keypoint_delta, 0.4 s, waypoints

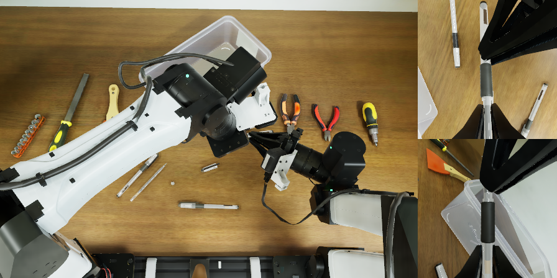R 106 603 234, -86 13 49, 24 -75 62, 10. L 54 566 222, 31 94 13, 36 1 -93, 7. Camera 747, 1 93 36, 100 -1 0

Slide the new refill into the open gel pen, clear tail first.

R500500499502492508498507495 L499501499502500493497500507
